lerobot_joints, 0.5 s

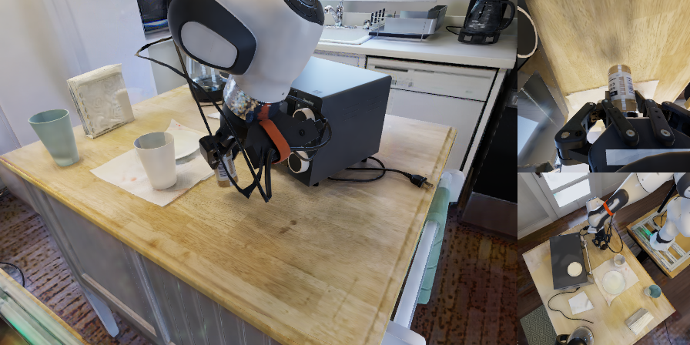R joints -19 16 -20 -130 42 121 -143, 431 -199 90, 13 54 -83, -96 26 2, 44. Camera 14 -558 405, 70 46 -54, 53 -85 -4
{"j1.pos": -18.6, "j2.pos": 16.1, "j3.pos": -19.7, "j4.pos": -129.9, "j5.pos": 42.5, "j6.pos": 121.1, "j7.pos": -142.6, "grip.pos": 50}

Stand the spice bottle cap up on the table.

{"j1.pos": -27.3, "j2.pos": 27.6, "j3.pos": -15.2, "j4.pos": -120.3, "j5.pos": 49.7, "j6.pos": 110.8, "j7.pos": -151.2, "grip.pos": 32}
